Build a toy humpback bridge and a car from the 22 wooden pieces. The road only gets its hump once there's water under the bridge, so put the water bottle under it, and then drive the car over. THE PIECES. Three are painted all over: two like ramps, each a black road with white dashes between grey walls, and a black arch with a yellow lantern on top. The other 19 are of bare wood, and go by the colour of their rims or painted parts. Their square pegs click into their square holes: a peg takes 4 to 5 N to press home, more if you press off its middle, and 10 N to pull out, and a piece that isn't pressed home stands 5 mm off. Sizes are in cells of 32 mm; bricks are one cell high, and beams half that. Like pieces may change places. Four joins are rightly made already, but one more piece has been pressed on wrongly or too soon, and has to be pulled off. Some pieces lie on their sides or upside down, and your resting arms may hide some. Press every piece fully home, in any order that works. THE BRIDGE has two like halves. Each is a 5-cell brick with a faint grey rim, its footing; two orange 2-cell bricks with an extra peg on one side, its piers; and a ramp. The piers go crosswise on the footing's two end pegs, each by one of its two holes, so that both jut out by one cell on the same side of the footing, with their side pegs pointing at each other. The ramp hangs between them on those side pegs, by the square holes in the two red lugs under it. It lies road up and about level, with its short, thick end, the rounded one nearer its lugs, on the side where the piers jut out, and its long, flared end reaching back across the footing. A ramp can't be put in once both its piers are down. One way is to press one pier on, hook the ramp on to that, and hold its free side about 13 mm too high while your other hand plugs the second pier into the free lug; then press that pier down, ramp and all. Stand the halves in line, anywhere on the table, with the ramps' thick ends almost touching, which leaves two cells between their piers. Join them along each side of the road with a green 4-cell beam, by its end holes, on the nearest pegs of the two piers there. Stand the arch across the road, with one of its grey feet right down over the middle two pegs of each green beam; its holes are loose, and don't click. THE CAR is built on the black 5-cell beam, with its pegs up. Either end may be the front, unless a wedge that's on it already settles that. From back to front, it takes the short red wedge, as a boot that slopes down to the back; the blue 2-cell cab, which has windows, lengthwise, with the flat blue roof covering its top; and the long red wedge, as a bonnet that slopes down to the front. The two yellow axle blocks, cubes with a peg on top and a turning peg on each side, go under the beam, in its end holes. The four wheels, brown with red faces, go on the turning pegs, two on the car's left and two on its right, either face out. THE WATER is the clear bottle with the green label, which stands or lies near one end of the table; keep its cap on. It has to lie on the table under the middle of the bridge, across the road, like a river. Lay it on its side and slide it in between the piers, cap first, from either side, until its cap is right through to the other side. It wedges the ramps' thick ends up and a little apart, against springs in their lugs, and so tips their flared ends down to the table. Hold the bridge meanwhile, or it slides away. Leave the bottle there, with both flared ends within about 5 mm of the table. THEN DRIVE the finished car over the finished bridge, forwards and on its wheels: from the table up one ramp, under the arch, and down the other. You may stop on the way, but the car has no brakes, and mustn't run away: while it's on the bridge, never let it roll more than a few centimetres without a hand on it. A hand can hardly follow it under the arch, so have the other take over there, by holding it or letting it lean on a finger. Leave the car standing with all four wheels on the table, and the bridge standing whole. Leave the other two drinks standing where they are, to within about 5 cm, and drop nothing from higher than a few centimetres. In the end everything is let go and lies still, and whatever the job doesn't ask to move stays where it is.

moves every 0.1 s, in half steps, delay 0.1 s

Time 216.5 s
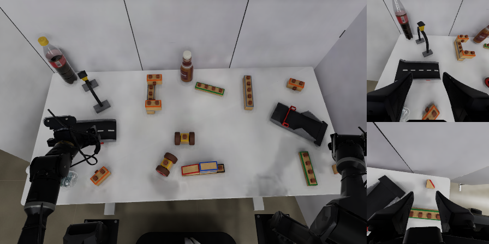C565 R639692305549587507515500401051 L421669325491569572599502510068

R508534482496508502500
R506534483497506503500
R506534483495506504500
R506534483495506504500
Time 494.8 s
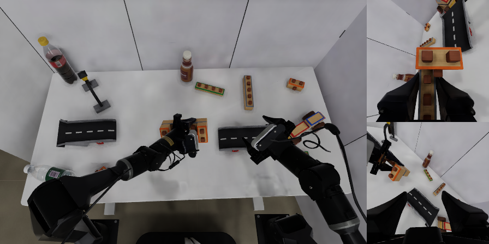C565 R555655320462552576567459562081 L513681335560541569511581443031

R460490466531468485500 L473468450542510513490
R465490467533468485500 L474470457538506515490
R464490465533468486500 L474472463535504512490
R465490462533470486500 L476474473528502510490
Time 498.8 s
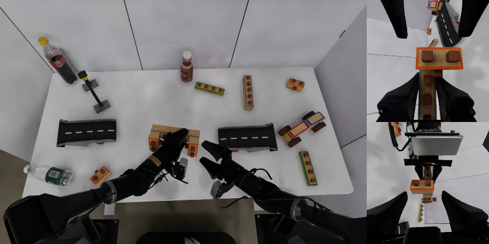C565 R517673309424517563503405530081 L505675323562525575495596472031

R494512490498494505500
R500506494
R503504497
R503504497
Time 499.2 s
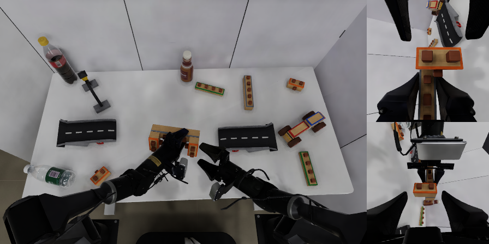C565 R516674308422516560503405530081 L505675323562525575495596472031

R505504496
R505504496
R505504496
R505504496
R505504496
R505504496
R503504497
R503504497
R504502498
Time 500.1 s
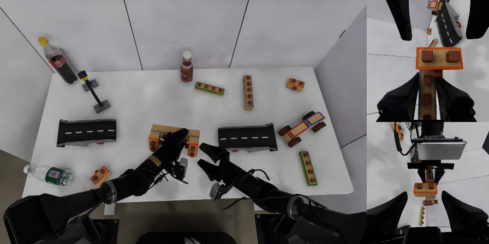C565 R516675307422516560504405530081 L505675323562525575495596472031

R504502498
R504504498
R504502498
R504502498
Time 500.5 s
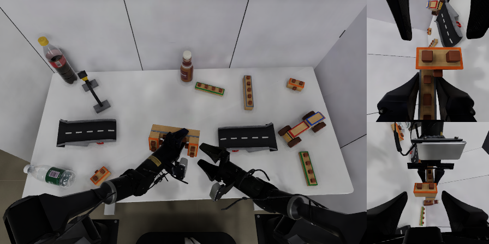C565 R516675307422516560504405530081 L505675323562525575495596472031

hold
hold
hold
hold
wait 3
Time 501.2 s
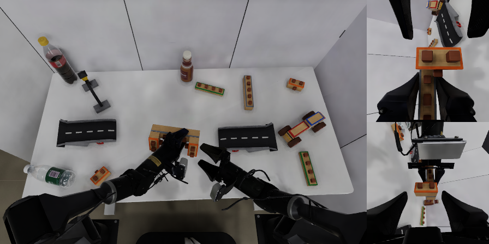C565 R516675307422516560504405531081 L505675323562525575495596472031

R494500507
R489500511
R486498514499498503500
R483494516
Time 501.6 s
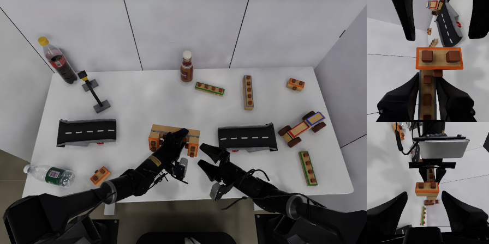C565 R516676308422517560504405532081 L505675323562525575495596472031

R481490516
R481490516502498506500
R484490515
R489488511
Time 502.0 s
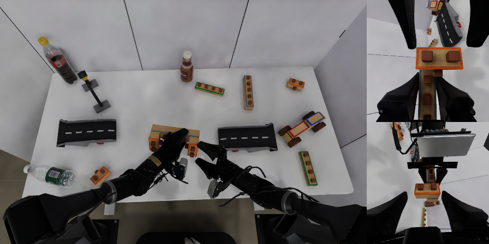C565 R514676310421516559505405532081 L505675323562525575495596472031

R492488507
R494490507
R494490507
R494490507
R493492505
R493492505
R495492504
R495492504
R495492504
R495492504
R495492504
R495492504
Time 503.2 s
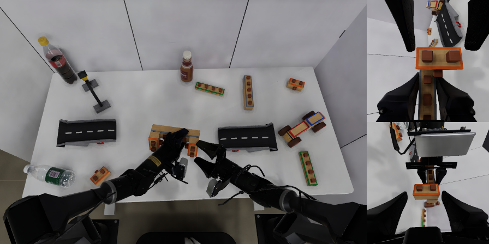C565 R513676310421515559506405532081 L505675323562525575495596472031

R497494503
hold
hold
hold
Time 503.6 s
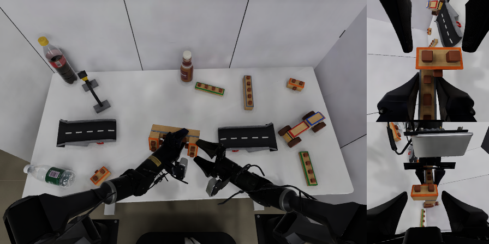C565 R513675311420514559506405531081 L505675323562525575495596472031

R490502506
R482504509
R484502509
R487500510
R487500510
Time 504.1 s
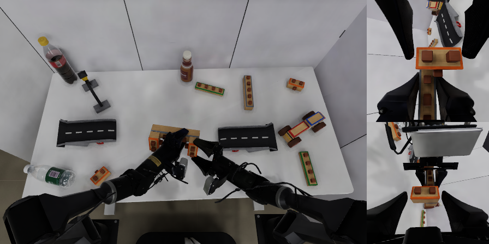C565 R511676312420515559506405532081 L505675323562525575495596472031

R487500510
R487500510
R487500510
R488500507
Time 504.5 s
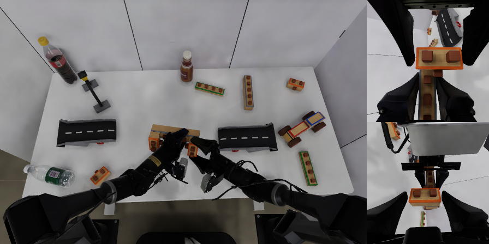C565 R509676314420515559506405532081 L505675323562525575495596472031

R491498506
R496498502
hold
hold
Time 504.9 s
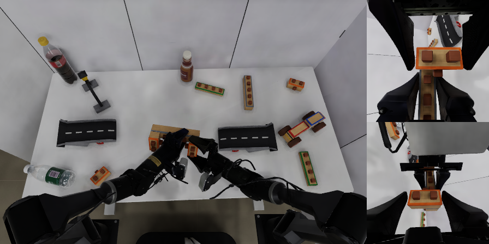C565 R508676314420515559506405532081 L505675323562525575495596472031

R498498501500500500471
R498498501500500500471
R500498500500500500483
R500500500500500500489
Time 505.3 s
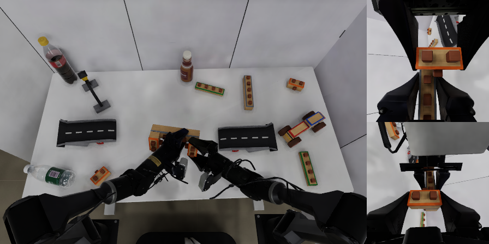C565 R507676314420515559506405531064 L505675323562525575495596472031

R500498500500500500489
R500498500500500500489
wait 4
R496494495503498501490 L496502506500498500490
R491490489504494500490 L492506512498494501490
R489486483505492502490 L490508517498492501490
R486482477506492504490 L487510521498492501490
R488482477506488504490 L490510519497496499490
R488484477506486504490 L493512520497500499490
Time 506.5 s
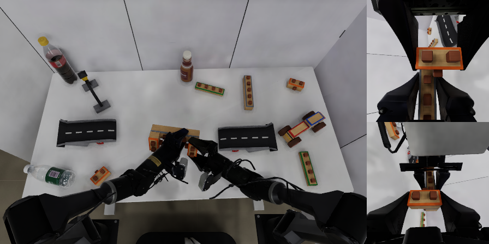C565 R507676314420515559506405532063 L505675323561525575495596472031

R489484474507484506490 L494512522
R489484472507484506490 L492514523496500500490
R475470454511484506490 L477520533494486502490
R461458436516482507490 L460528544493472505490
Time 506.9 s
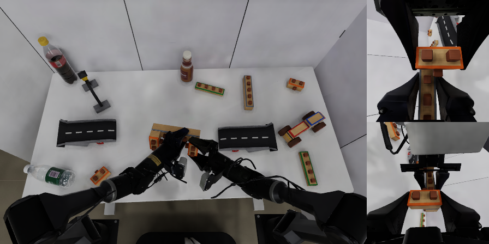C565 R508676315419514557505405531064 L506674324564524573496596472031

R460460439515486505490 L460526540494470507490
R464462448517488504490 L461522537493470505490
R501494502501504502490 L499502507503494501490
R528514538487512501490 L528486484510516498490
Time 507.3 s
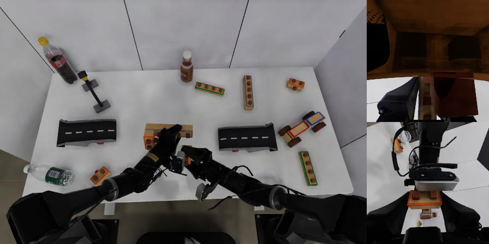C565 R502672306415511552504404526063 L500678329553528580497595469031

R526512533486508502490 L530488483510518498490
R513508516487502501490 L521496489506512500490
R503504501499500498490 L509506494496506502490
R502502499510500498490 L503512497488502503490
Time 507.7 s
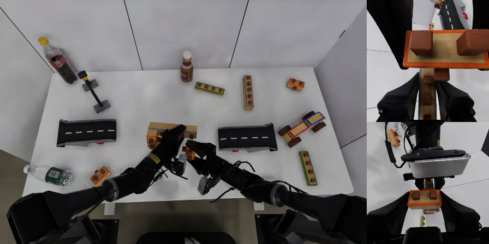C565 R505674311418514555506406532063 L503675327558523578497597474031

R492490481520494501490 L491522510483496505490
R485482467521488504490 L482524520483492505490
R482484462519486503490 L478522526486488503490
R490492476505490502490 L486512519496492502490
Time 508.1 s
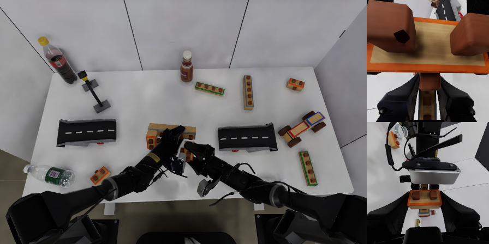C565 R503671309416508553506403524063 L502677328557529577496595468031

R497500486496494500490 L496504512504496498490
R506510500491500499490 L507500501506502500490
R510512509490504497490 L511500495504504500490
R512512513493506499490 L513504488501506502490
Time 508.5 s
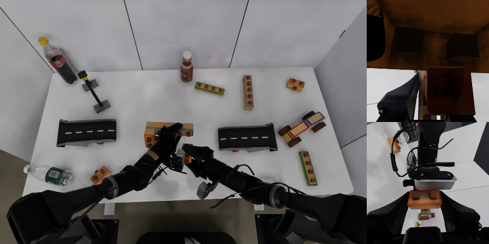C565 R502671307414508551506403525063 L501677329555527579498595469031

R512512514495506498490 L512506487499508503490
R512510514495506498490 L512506487499508503490
R512514514493508499490 L512504487499508503490
R512514514493508499490 L512502487499506503490
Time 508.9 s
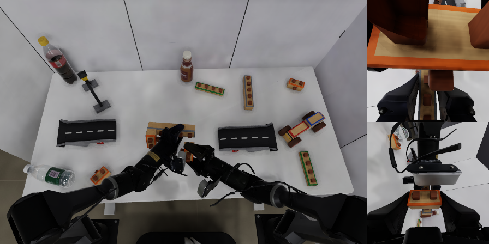C565 R504672309416510553505404527063 L502676328557526578497595470031

R510514515495508498490 L510502487499506503490
R509512511495506498490 L507504491
R507512508 L504506494
R505508507 L504508494
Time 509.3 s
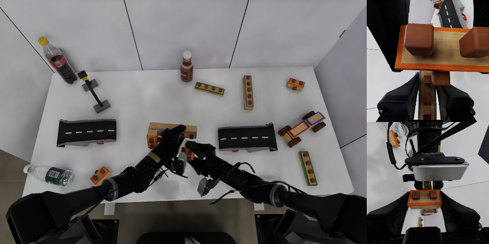C565 R505673310417511555506404528063 L503675327558525577497596471031

R504506505 L504508494
R504508505 L502510495
R504506505 L502508495
R504506505 L502508495
R504506505 L502510495
R504506505 L502510495
R504506505 L502510495
R504506505 L503510497
R503506503 L503510497
R503504503 L502510495
R503504501 L502510495
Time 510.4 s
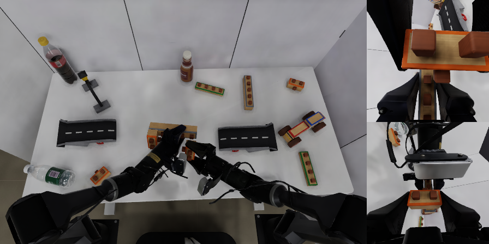C565 R505673311418512555506404529063 L503675327558525577497596471031

L502510495
L503510497
L503510497
L503508497
L503508497
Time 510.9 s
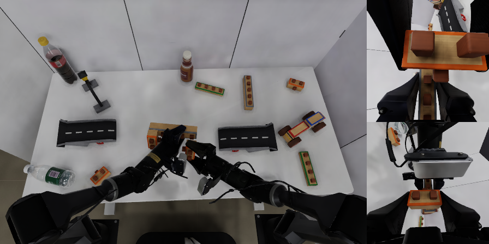C565 R505674311418512556506404529063 L503675327558525577497596471031

L503508497
L503508497
L503508497
L501508497
L501506497
L501506497
L501506497
L501506497
L501506497
L502506499
L502506499
L501504497
L501506497
L503506518
L505504539
L491476532494498496490
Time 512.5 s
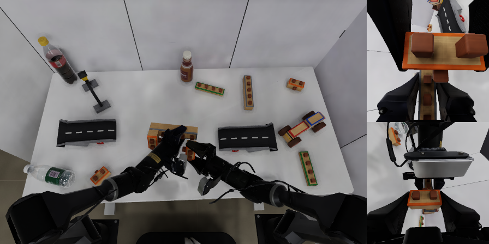C565 R505674311418512556505405529063 L504676327559526576496595471031

L479448517487496490490
L476446503487496488490
L458450493480492482490
L440458486473490476490
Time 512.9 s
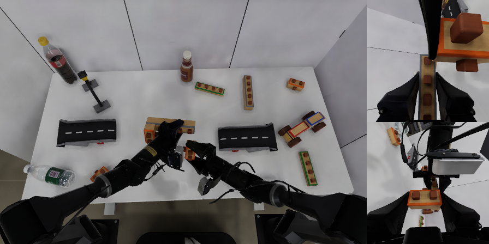C565 R505674311418512556505405529063 L501670329560528575499594466031

L450472488476490479490
L445474488480488478490
L440470486485486478490
L448474489486488482490
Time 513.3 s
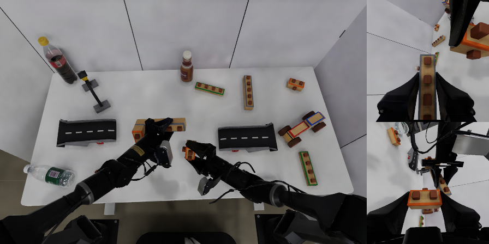C565 R505674311418512556505405529063 L492663327558528576514589456031

L449464493494488479490
L448454493498486475490
L452456494500486474490
L465496488487492490490
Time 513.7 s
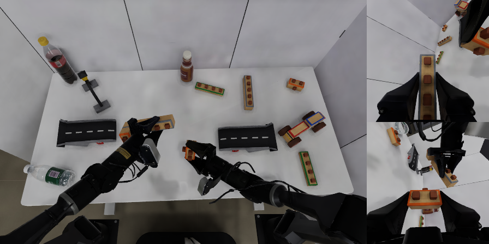C565 R505674311418512556505405529063 L484655325556523580528585456031

L478538483474496504490
L487572473463502515490
L491584467459504521490
L485582463458502519490
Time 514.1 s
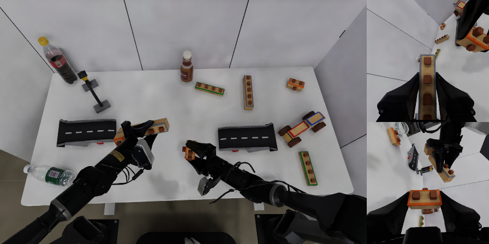C565 R505674311418512556505405529063 L480660322555533577527580446031

L480576461460500518490
L459528474477486503490
L443484487492474486490
L455474497498478484490
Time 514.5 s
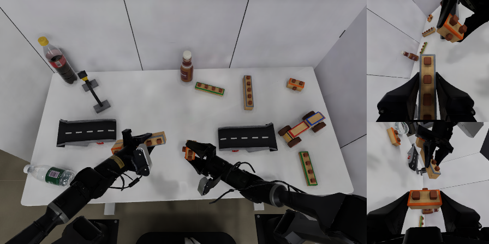C565 R505674311418512556505405529063 L476668316551549570523571434031

L448472495499476481490
L437476489498472479490
L424490477489466479490
L420504468481464480490
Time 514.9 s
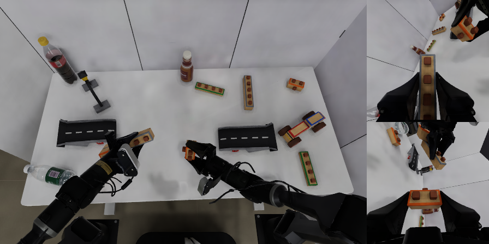C565 R505674311418512556505405529063 L467662315546542578540568439031

L439514473482472488490
L441518477482470488490
L435518479481466486490
L434512492478462483490
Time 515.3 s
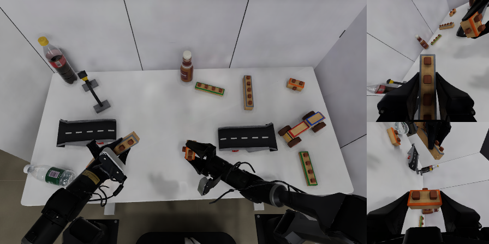C565 R505674311418512556506405529063 L457663310537545582556559442031

L440508507477460481490
L451498522478460479490
L456490531479460476490
L456488535481460473490
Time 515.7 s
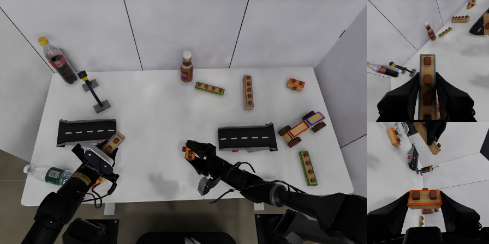C565 R505674311418512556506405529063 L447663310523550583573548451031

L454492536481460475490
L456492535481460473490
L456494535482458473490
L453494532482458473490
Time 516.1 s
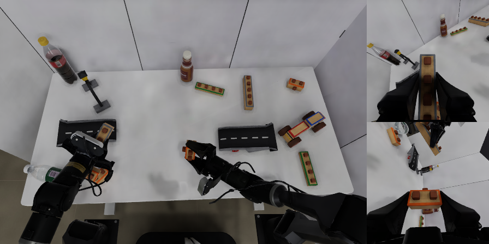C565 R505674311418512556506405529063 L440661316512555583587534465031

L450496531485458474490
L446496531486458476490
L447496530485458474490
L446498526487460473490
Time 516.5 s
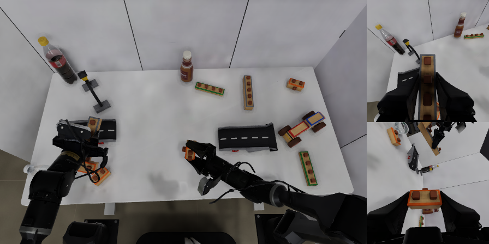C565 R505674311418512556506405529063 L431660320501560580597520484031

L448500526487460473490
L454512521490466476490
L463524520492470480490
L477540512494480485490
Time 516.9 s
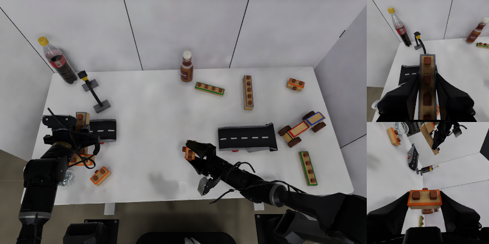C565 R505674311418512556506405529063 L424662324493566575600507503031

L489548509498488490490
R497494482 L494538507498494496490
R494488464 L494522507
R491488467484502504490 L494508507
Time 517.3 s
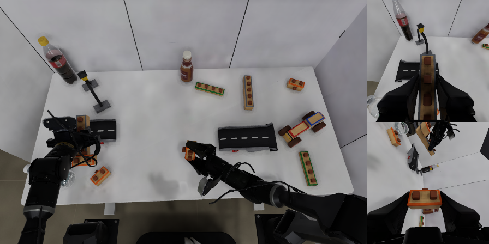C565 R505674310418512556506405530063 L422668324491568573600503509031

R491492484471504508490 L494504507
R489496494459506510490 L496506506
R484490498456506514490 L496506506
R481486497455508516490 L496506506
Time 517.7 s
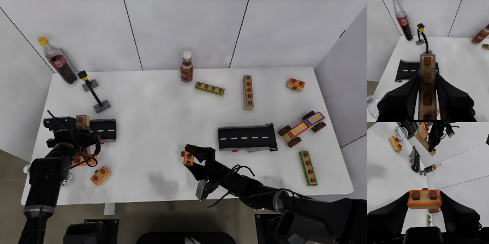C565 R504674307419519556510411544063 L422668324491567573600503509031

R483486494455508516490 L496506506
R483486490455506516490 L495506504
R482486488455506516490 L495506504
R481492484453506517490 L495506504
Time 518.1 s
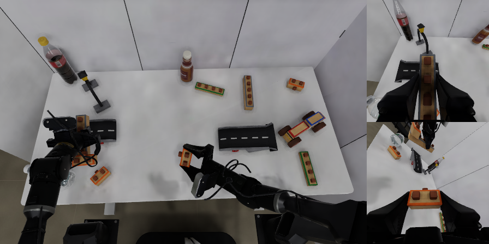C565 R502674306421526555519426564063 L422668325491567573600503509031

R481498484452506515490 L496506506
R479518485454508514490 L496506506
R478534488454510514490 L497504503
R478552488456512514490 L497504503
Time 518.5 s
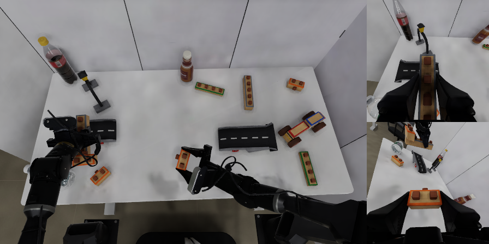C565 R500677304421534551528446579063 L422668325491568573600503510031

R479560487456512514490 L497504503
R481564486456514514490 L497504503
R487570484455514512490 L497504503
R491572482457514511490 L497504503
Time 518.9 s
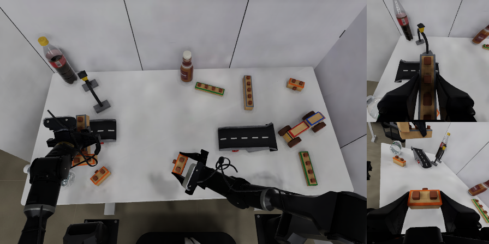C565 R497688303423542549539470587063 L422668325491568573599503510031

R493566483461514510490 L497502503
R493544483473508507490 L498502501
R493536483479506506490
R494532485483504505490
